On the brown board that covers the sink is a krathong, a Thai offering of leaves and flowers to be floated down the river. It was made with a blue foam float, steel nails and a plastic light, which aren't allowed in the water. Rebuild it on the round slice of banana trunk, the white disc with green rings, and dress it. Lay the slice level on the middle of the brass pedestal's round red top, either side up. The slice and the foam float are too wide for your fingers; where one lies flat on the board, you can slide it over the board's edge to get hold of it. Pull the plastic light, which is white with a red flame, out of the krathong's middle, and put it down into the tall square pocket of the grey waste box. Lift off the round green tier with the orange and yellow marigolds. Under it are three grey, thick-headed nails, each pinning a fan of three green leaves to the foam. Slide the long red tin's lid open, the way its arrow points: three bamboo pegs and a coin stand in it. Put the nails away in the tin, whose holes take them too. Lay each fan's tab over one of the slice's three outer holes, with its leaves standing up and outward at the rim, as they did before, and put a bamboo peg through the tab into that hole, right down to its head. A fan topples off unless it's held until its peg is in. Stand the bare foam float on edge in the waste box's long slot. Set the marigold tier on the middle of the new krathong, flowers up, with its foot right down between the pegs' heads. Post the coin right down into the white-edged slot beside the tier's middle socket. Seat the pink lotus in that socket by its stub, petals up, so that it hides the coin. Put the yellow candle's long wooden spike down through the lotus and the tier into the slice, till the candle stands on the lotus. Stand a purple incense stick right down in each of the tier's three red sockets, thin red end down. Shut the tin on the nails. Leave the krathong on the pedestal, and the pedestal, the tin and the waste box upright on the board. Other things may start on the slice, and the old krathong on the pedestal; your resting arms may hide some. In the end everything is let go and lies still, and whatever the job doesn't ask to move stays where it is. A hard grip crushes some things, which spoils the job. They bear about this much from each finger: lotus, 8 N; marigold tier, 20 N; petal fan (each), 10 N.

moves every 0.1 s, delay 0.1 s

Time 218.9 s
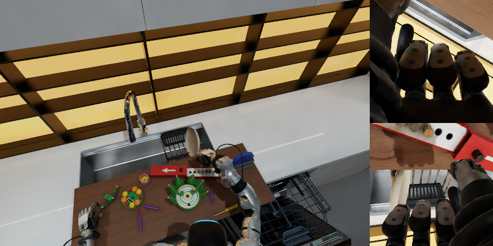C551 R514716358458588480543500410023e564703307 L398735308530571564450455574022e439726254

R499528504498501502500 L499502498497500502500
R497525501 L499502497497500501500
R496524499 L499500498
R496525498 L499501497
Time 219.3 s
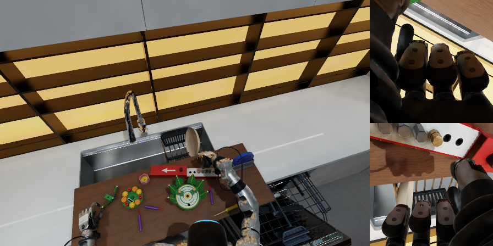C551 R515725360453586478540498408023e563708306 L397736308528572563450455574022e439726254

R496521498
R496517498
R497513498
R497511498
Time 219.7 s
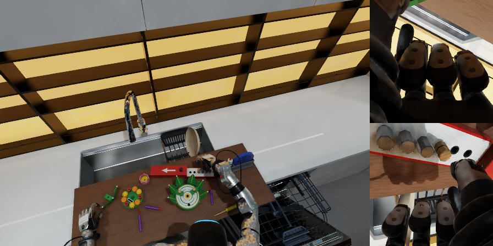C551 R515732360453586478540498408023e564711305 L397737307528573562451456575022e439725253

R497511498
R496511497
R496511497
R496511497
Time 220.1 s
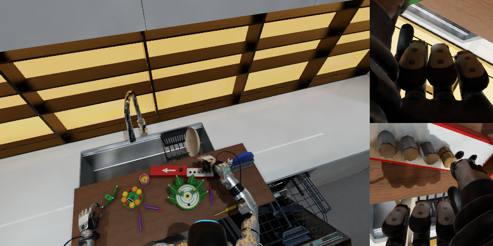C551 R515735360454586478540498408023e564713305 L397737307528573562451456575022e439725253

R496508498
R496505498
R497503497
R496502497
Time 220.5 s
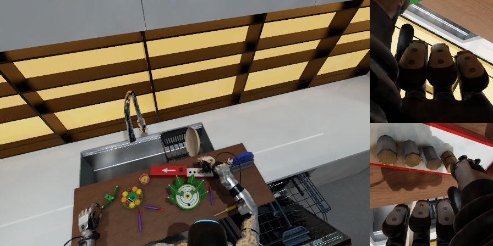C551 R515737361454586478540498408023e564713304 L397737307528573562451456575022e439725253

R496502497
R496502497
R497501497
R498501498
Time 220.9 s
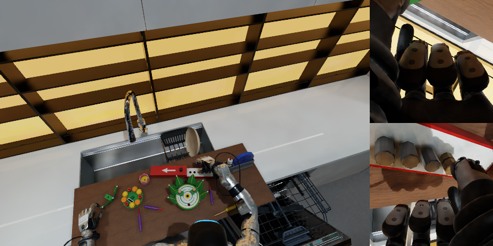C551 R514737360454586478541498409023e563714304 L397737307528573562451456575022e439725253

hold
hold
hold
R500504500 L500502502
R500507500 L500504504
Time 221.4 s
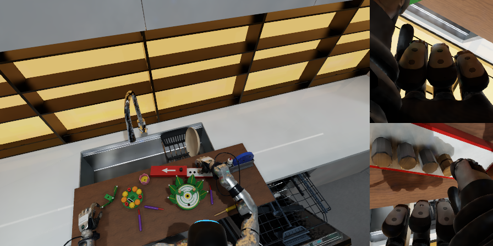C551 R514738360455586478541498409023e563714304 L397736307528573562451455575022e439725254

R500512500499501500500 L502510507
R500515500 L504514510499500500500
R501515501 L505516511
R501512501 L506518510
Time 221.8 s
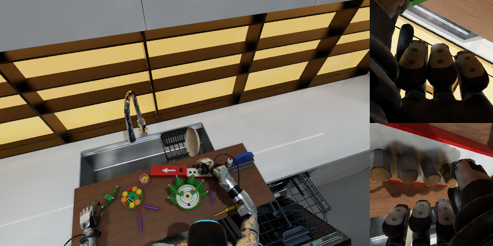C551 R514742360454586478540498409023e563716304 L397738310527573563451454574022e439726255

R500507501 L505515508
R500503500 L505513506
R501501500500500500495 L503509504
R501501500500500500495 L502506502
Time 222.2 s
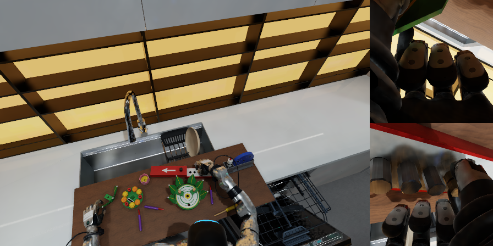C551 R514744360455586478540498409023e563716303 L399742313527573563451455574022e439727256

R501500500500500500492 L502504501
R501500500500499500492 L502502501
R501500500500499500493 L501502501
R501500500500500500495 L501502500
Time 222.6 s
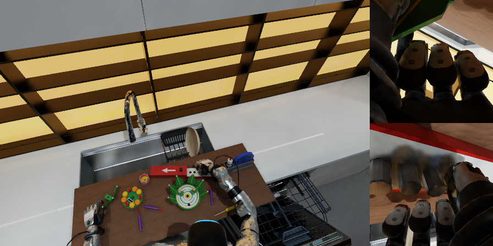C551 R514744360455586477541498409014e563717303 L399743313527574562451455574022e439727256

R501500501500501500495 L501503500
R501500501500501500495
R501500500500500500495
R501500500500500500506 L501500500500500500495
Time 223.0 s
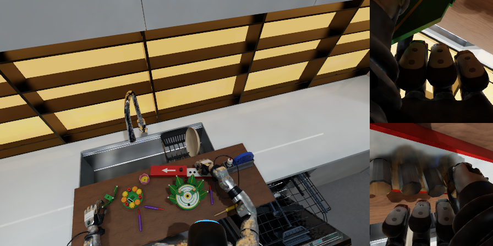C551 R514744360455586477541498409014e563717303 L399743313527574562450456575022e439727256

L501500500500500500495
L500499500500500500492
L498499500501499500492
L499499500501499500494
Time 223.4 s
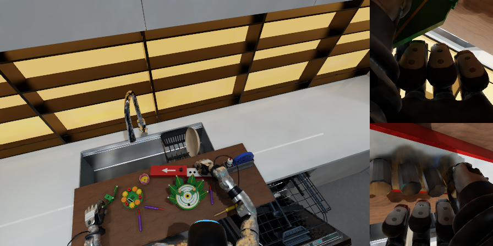C551 R514744360455586477541498409014e563717303 L399744313528574562451456575015e440727256

L499499500501499500495
L500499500500500500495
hold
hold
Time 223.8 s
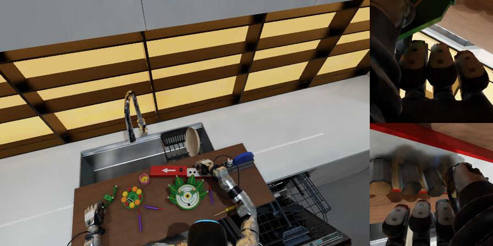C551 R514744360455586478541498409014e563717303 L399743313527573562450455574004e440727256

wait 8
R500498500
R500495500
R500490500 L500498500
R499486501 L500496500
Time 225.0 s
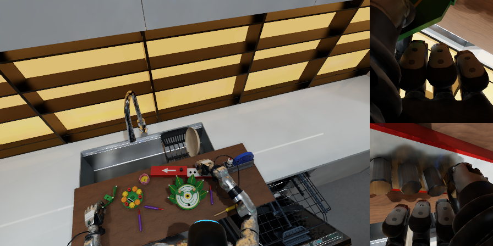C551 R514744359455587477541497409014e563716303 L399743313527573562450456575004e440727256

R498486501 L499496500
R497484501 L499492500
R496482501 L499487500
R496482501 L499485500
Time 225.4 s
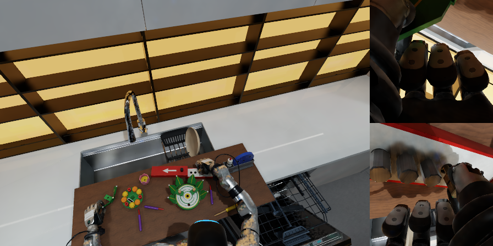C551 R515741360456587477541496409014e564715304 L399742313528574561451457576004e440728256

R495485500 L499487500
R494490499 L499492500
R494492499 L499495500
R494494499 L499498500
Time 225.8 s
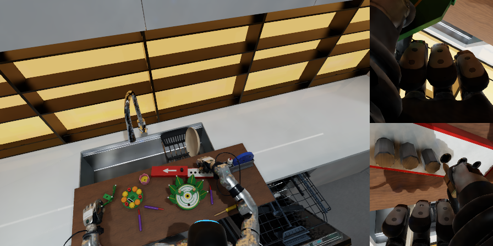C551 R516738360456587478539496408014e564713304 L399739313528574561451457575004e440728255

R494494499
R494495499
R494495499
R495496499
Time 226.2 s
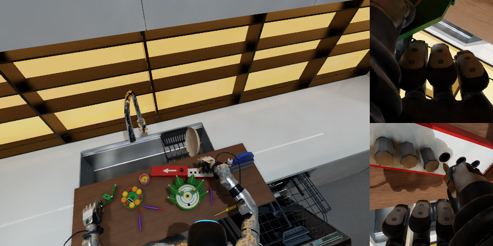C551 R515737360455587478540497408014e564713304 L399738313528574561451456575004e440728255

R496497500
R497498500
hold
hold
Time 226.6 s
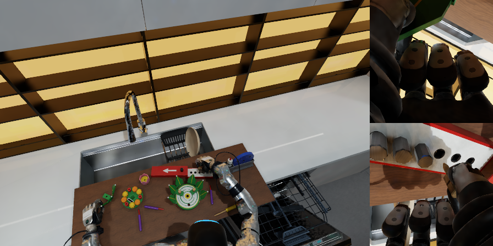C551 R514736360455587478541498409014e563713304 L399738313527574562450456575004e440728255

hold
hold
L501494499500502500500
L502488499500504501500
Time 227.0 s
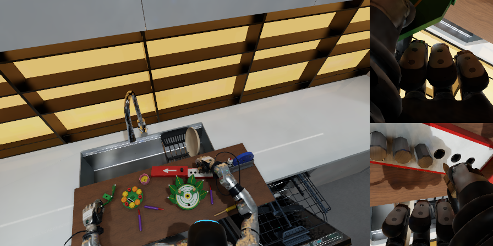C551 R514736360455586478541498409014e563713304 L399738313528573562450456575004e440728255

L505477497500508501500
L507468495501512501500
L518468492501516500500
L527474490501518500500
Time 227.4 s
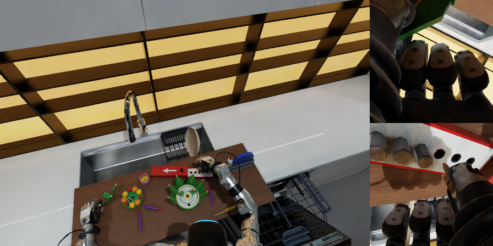C551 R514736360455586478541498409014e563713304 L401730312534573559459455579004e438725255

L536483489501518500500
L539489489502517500500
L535494491501514500500
L536493492501514501500
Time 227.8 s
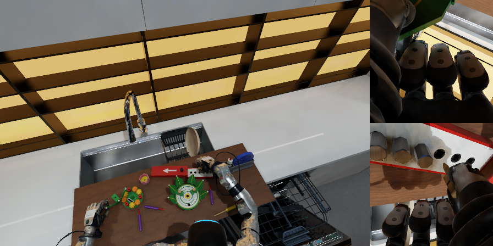C551 R514736360455586478541498409014e563713304 L413725307546573551476455586004e439726252

L538495491501515501500
L537497492501515501500
L537497492500515501500
L539497491500516500500
